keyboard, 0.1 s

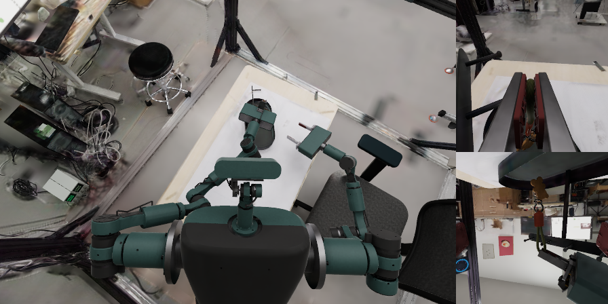R 314 1060 471, -71 29 65, -68 -1 -73, 85. L 155 979 583, 33 35 88, 93 4 -37, 4. Camera 1185, -1 95 33, 100 1 0

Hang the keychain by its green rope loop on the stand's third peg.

L> x4
